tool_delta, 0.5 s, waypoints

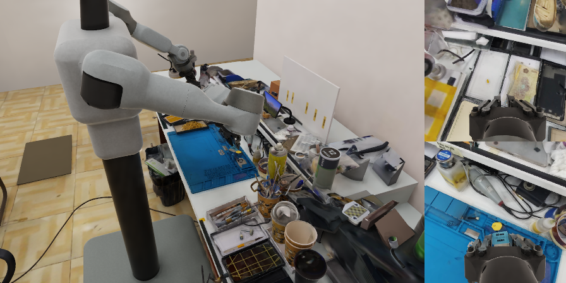R 97 794 1111, 30 92 26, 71 -3 -71, 37. L -72 771 1567, 35 91 24, 57 0 -82, 15. Camera 852, 0 57 82, 100 1 0

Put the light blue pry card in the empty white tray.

R443543467499500502489 L500500500500500500501
